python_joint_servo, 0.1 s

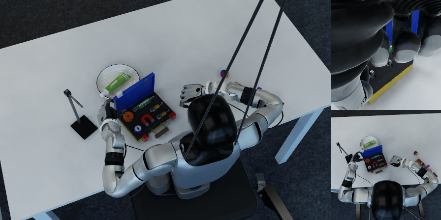R joints -39 -59 56 -16 -27 -14 24, 257 -46 87, -34 25 -91, 46 89 7, 0, tips -42 85 123, -38 98 122, -32 75 77, -47 78 73, -57 80 60. L joints 7 48 -1 -24 -10 39 -7, 318 205 113, 43 -80 -43, 87 49 -3, 43, tips 11 69 134, 9 126 131, 14 82 77, 29 84 75, 42 84 66. Camera -418 243 1305, 49 -14 -86, -28 -96 0
right.servo_j([-0.678, -1.027, 0.979, -0.273, -0.468, -0.238, 0.418])
right.gripper.move(0.000)
right.move_thumb(-0.042, 0.085, 0.123)
right.move_index(-0.038, 0.098, 0.122)
right.move_middle(-0.032, 0.075, 0.077)
right.move_ring(-0.047, 0.078, 0.073)
right.move_little(-0.057, 0.080, 0.060)
left.servo_j([0.124, 0.843, -0.023, -0.417, -0.182, 0.679, -0.130])
left.gripper.move(0.043)
left.move_thumb(0.011, 0.069, 0.134)
left.move_index(0.009, 0.126, 0.131)
left.move_middle(0.014, 0.082, 0.077)
left.move_ring(0.029, 0.084, 0.075)
left.move_little(0.042, 0.084, 0.066)

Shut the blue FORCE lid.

left.servo_j([0.337, 0.834, 0.007, -0.476, -0.072, 0.372, -0.047])
left.gripper.move(0.040)
